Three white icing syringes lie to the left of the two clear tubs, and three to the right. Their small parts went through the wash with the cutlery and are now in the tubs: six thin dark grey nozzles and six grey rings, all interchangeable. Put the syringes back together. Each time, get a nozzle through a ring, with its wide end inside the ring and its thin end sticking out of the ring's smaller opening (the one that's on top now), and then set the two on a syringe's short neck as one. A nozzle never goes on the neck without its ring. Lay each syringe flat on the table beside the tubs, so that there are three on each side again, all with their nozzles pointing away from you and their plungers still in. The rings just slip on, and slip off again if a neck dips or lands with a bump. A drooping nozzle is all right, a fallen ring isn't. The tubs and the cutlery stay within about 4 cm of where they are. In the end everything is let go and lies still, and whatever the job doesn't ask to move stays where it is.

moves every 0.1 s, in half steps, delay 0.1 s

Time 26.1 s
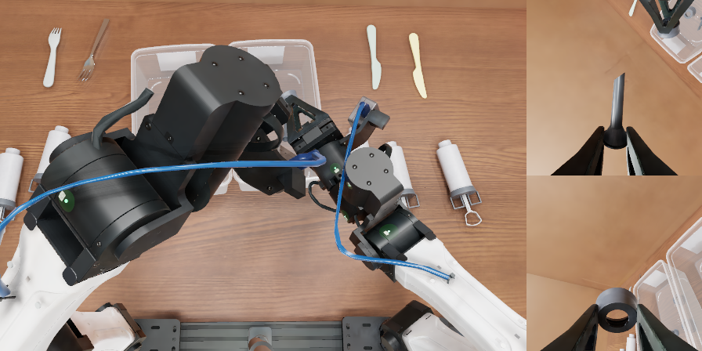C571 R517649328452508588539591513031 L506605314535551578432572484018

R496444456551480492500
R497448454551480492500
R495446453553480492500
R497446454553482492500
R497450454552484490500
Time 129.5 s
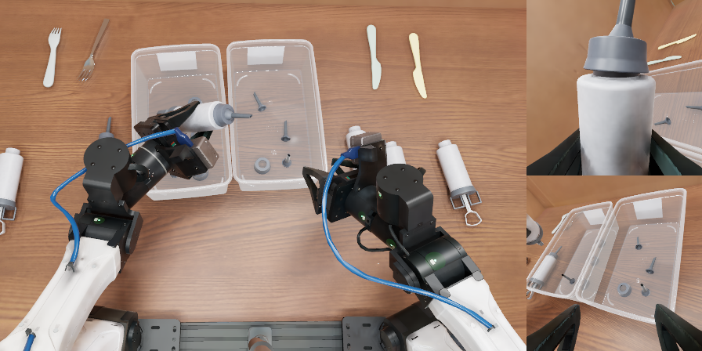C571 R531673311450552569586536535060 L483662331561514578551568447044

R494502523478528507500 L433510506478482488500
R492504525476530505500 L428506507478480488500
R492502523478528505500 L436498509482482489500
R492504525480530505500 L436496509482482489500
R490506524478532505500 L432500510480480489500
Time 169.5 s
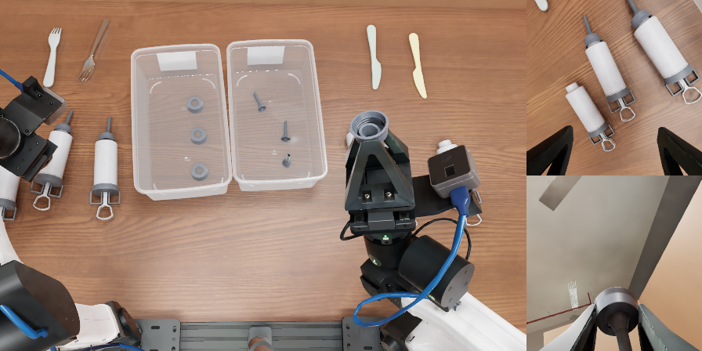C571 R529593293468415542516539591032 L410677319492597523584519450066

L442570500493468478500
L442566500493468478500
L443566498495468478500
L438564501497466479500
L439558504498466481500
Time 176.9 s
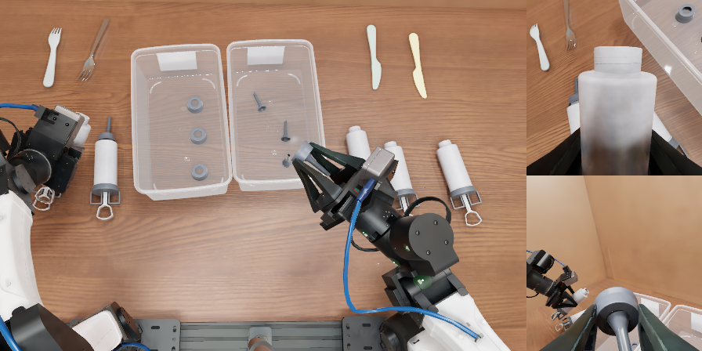C571 R520645306425487565563516576032 L425685326513574566588522458044

R500544508504500466500 L557450510529522507500
R501546513501498463500 L565448514535524509500
R502532511501498469500 L551456508529520507500
R502520509504498474500 L556454505529522507500
R501514506506498477500 L564452509533524508500
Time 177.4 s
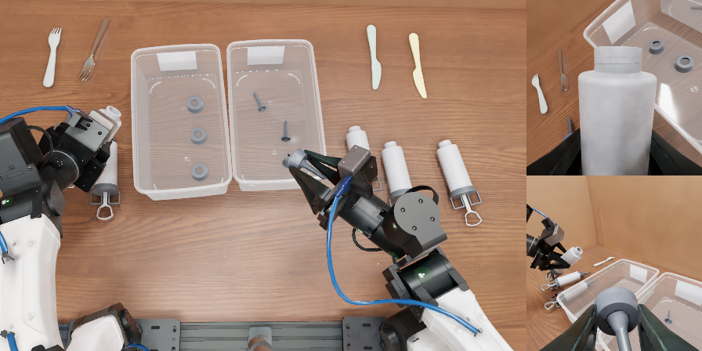C571 R520657308424508565565506576032 L437680328521562575580534450044

R502512507504498483500 L552456506527520507500
R503506505505498487500 L555454503530520505500
R503502503504500491500 L562450507535522509500
R501500502504500493500 L551456502527518507500
L553456501528518505500
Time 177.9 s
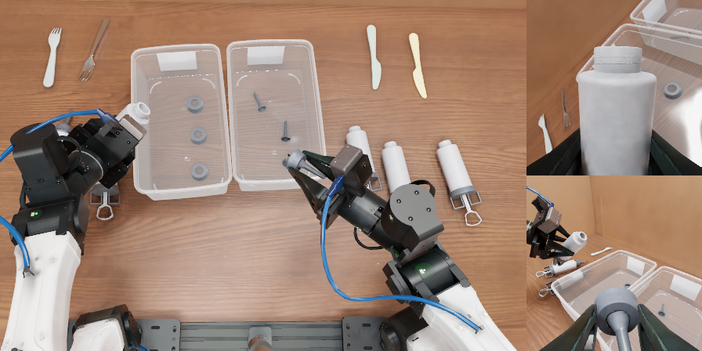C571 R520660309425514564565500576032 L450675330531549582570547445044

L559452504534522506500
L547458501528518505500
L552460498528518505500
L562456501534522506500
L549460500527518507500
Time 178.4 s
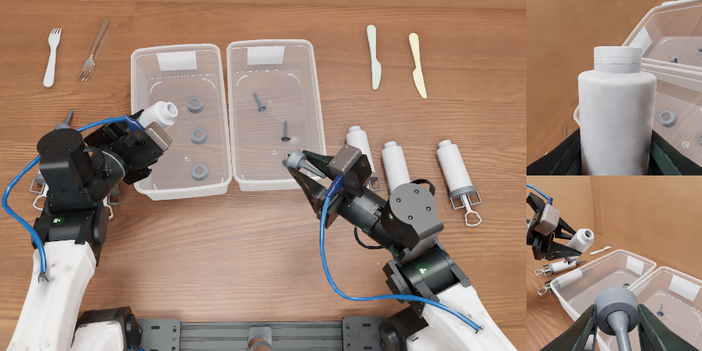C571 R520660309425515564565498576032 L463671332542535584560558445044

L550466498527518507500
L562466499532520506500
L552474498526516504500
L552490496522516503500
L560494498526518504500
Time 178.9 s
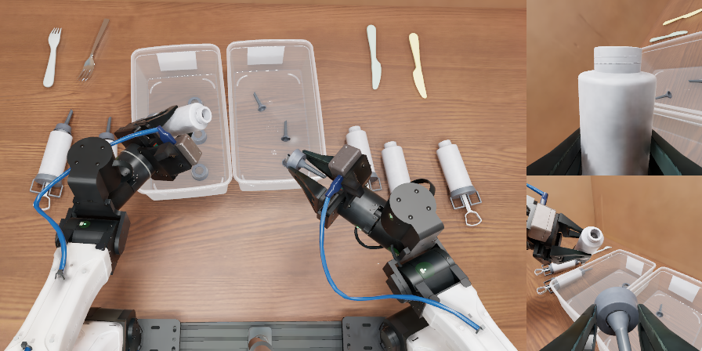C571 R520660309425515564564497576032 L476666331555520581551568448044

L558496498522516503500
L559502494520514503500
L564498493522514501500
L566500491522514501500
L537500499514504503500
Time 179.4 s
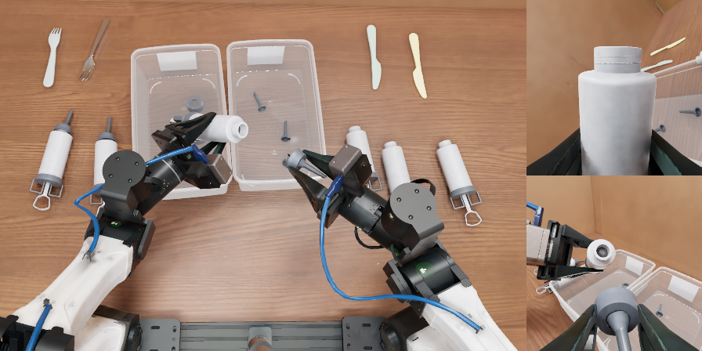C571 R521660309425515564565497576032 L493667328569507572543576451044

L529496499510500502500
L527484498512496501500
L530484495512498501500
L523486499510496500500
L507486506510492500500
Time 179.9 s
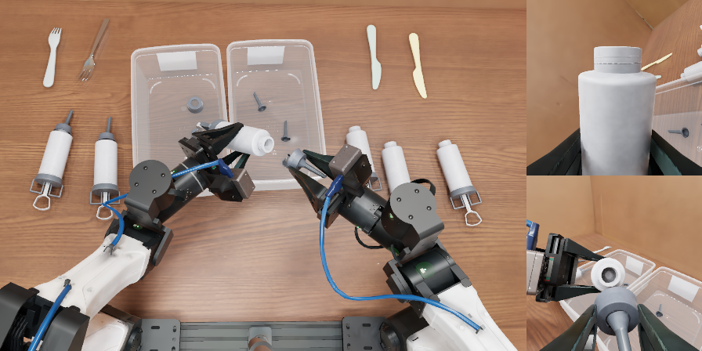C571 R521660309425515564565497576032 L502668324574505567540578451044

L502484507508490502500
L503482505506490501500
L505480503506492501500
L503476503508492500500
L503472503508490500500
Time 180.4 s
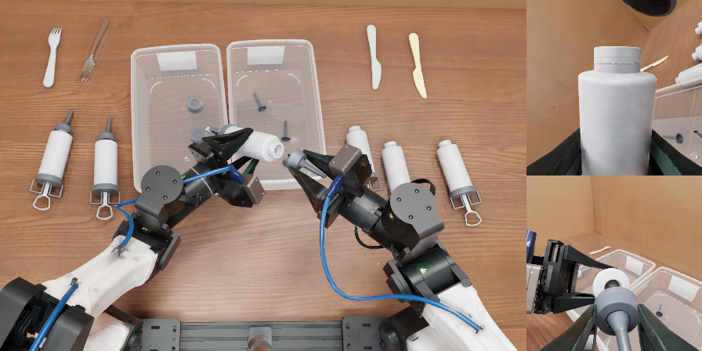C571 R521660309425515564565497576032 L506670322574505567539578451044

L503470503509490498500
L499468504511490498500
L494466509511490498500
L489466510511492498500
L489466510511492498500
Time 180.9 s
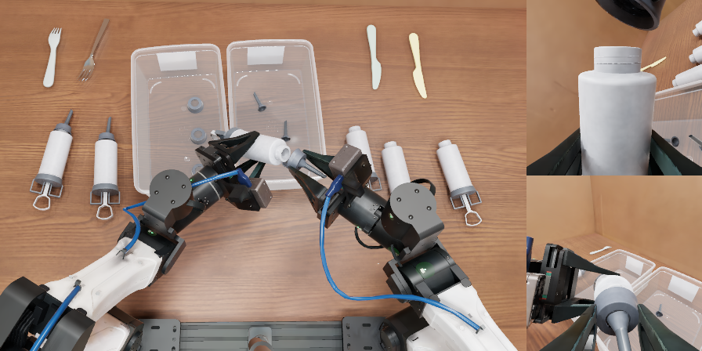C571 R521660309425515564565497576032 L508670321574506567539578451044

L490466508511492498500
L489468510509492498500
L492472508509494498500
L496482507504496499500
L499486506
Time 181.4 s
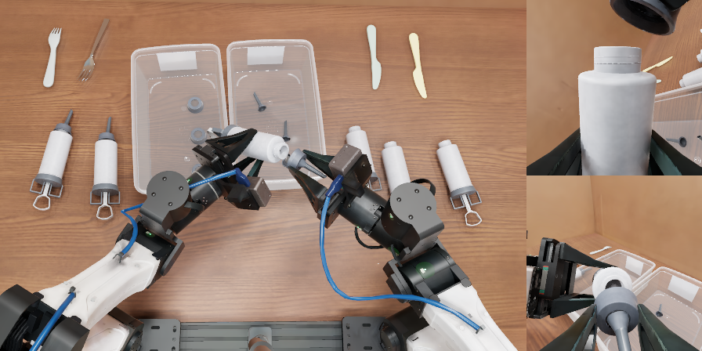C571 R521660309425515564565497576032 L507668322572504569540579454044

L501486506
L501486504
L503488505
L501490502
L501494502
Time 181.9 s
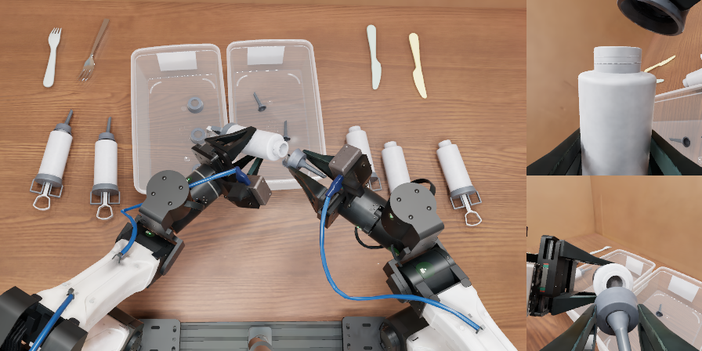C571 R521660309425515564565497576032 L507666322571503570541580455044

hold
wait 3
L503502497500504498500
L505502495501506496500
L513502489501504496500
L520508484
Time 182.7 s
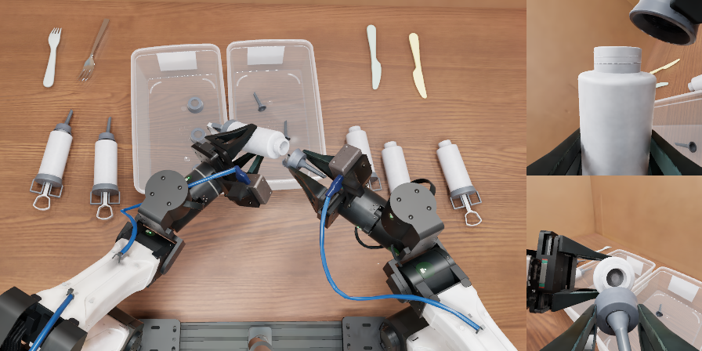C571 R521660309425515564565497576032 L507664322571500570542580457044

L523512483
L520512486
L508510494
L508512494
L511512490
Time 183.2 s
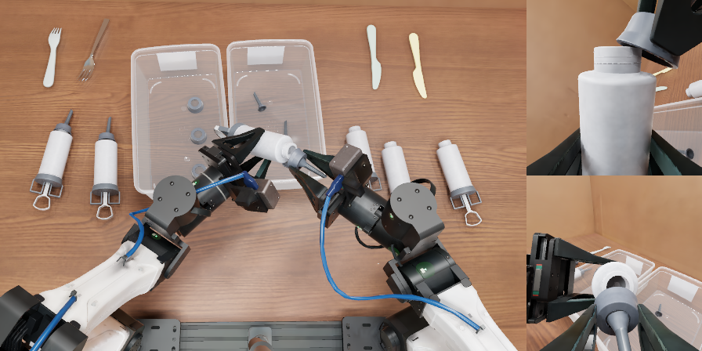C571 R521660309425515564565497576032 L510664320571500570542580458044

L511516488
L512520486496504499500
L512524484496506499500
L513530482494506501500
R499506496 L513534481492508500500
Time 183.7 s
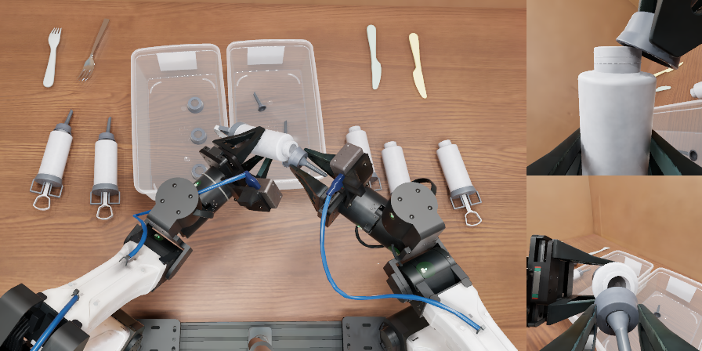C571 R521659310425514565565497576032 L511663321570498572544580460044

R499506496 L513536479491508502500
R499506496 L513536479491508502500
R497506495 L512536478491508502500
R497506495 L512536478491510502500
R499506498 L512536478491510502500
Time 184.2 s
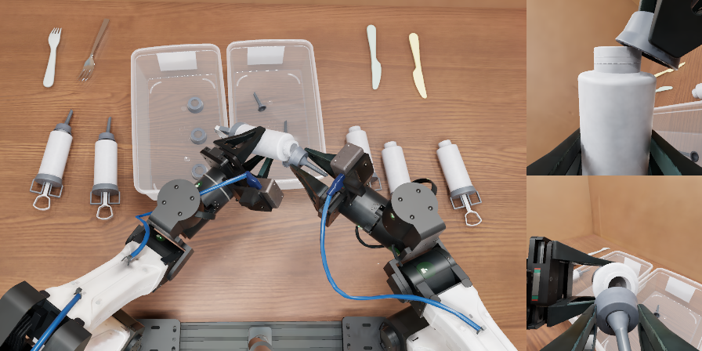C571 R521659310426514565566497575032 L511663321569498572545580460044

R499506498 L512536478491510504500
R499506498 L511532482493510504500
R500506500 L509520488495508503500
R502506500 L508514492498506501500
L501508496
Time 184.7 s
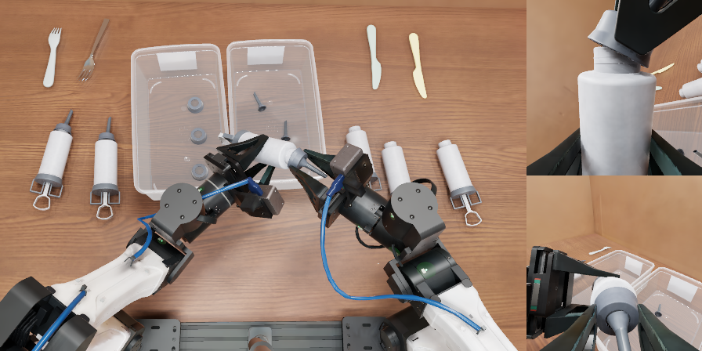C571 R521659309425515564565497576032 L512667319571500570543579456044

L501508496
L501504496
hold
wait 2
L500498500506502510500
L500494502512504517500
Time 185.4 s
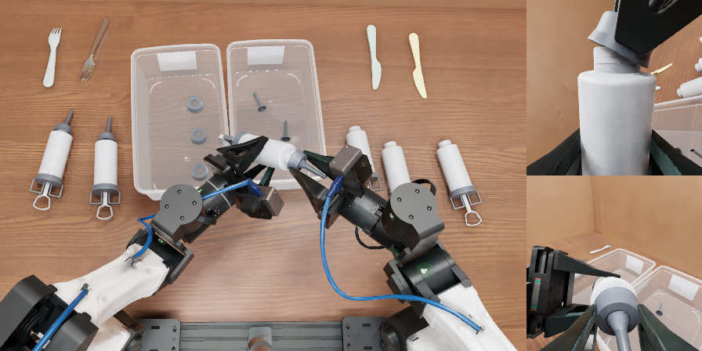C571 R521660309425515564565498576032 L512668318572501570542579456044

R500496502 L499486504519506523500
R500488502 L499474506526508527500
R500486502 L501468506528508529500
R500486502 L501466506530508530500
R500486502 L503464505530510530500
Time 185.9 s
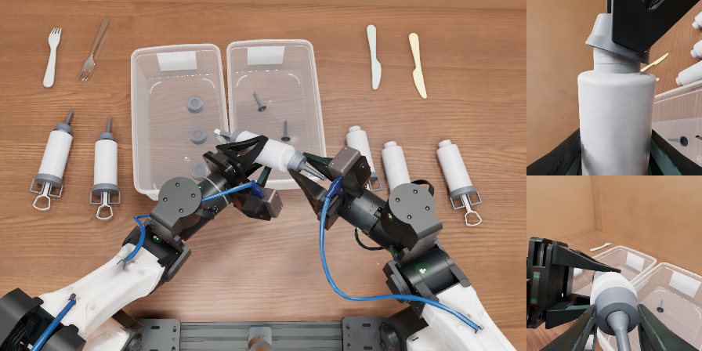C571 R521662309425517564564498576032 L511668319572507569530587460044

R501486502 L505464505528510527500
R501486502 L505464505527508525500
R500486502 L503462505527508523500
R498486501 L503464503524508520500
R500486502 L503464505522506520500
